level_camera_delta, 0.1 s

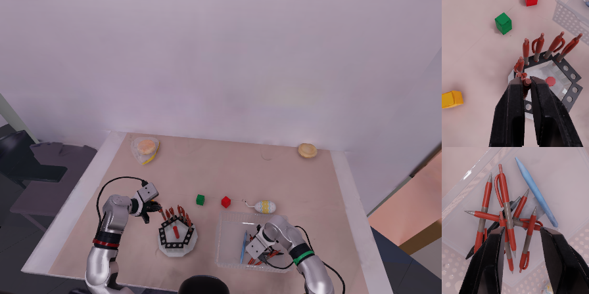R 147 882 329, -23 97 2, -67 -17 73, 31. L -219 774 428, 56 73 40, 59 -1 -81, 8. Camera 991, 1 73 69, 100 -1 0

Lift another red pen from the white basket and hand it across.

R511506497501497494501 L497505500499499502492
